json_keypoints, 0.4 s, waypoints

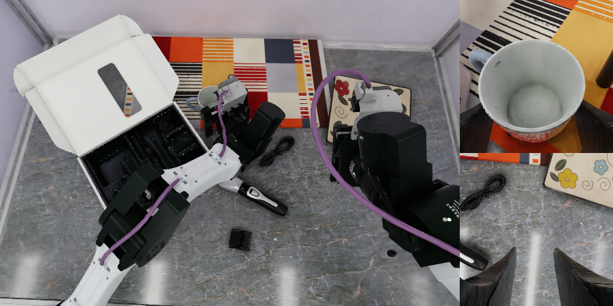R 334 -194 217, 73 1 -68, 8 -99 7, 36. L 519 69 40, 80 57 -20, 57 -82 -7, 71. Camera 129 8 757, 35 2 -94, 4 -100 0
{"right": {"points": [246.1, -195.4, 299.2, 331.4, -166.0, 215.3, 335.9, -221.9, 219.1]}, "left": {"points": [423.7, 0.4, 64.3, 545.1, 31.6, 37.0, 493.5, 106.0, 43.7]}}

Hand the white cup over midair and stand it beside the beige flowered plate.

{"right": {"points": [251.6, -184.2, 313.2, 332.1, -148.3, 227.1, 341.7, -203.3, 231.3]}, "left": {"points": [424.4, -1.5, 151.6, 534.0, 48.9, 130.0, 504.6, 88.8, 130.7]}}
